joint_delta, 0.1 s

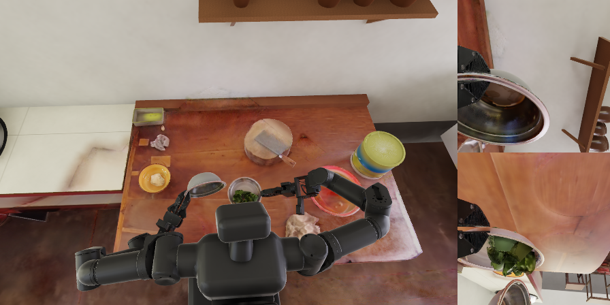R joints 102 -107 -72 -100 52 -42 -16, 339 -154 202, 6 82 -56, -2 56 83, 7. L joints 12 77 -56 -113 23 -54 37, 322 214 289, 89 -45 7, -45 -89 1, 11. Camera -106 47 1472, 47 -3 -88, -4 -100 1

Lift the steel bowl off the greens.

R508482532530523523462493 L501529475467612521426489
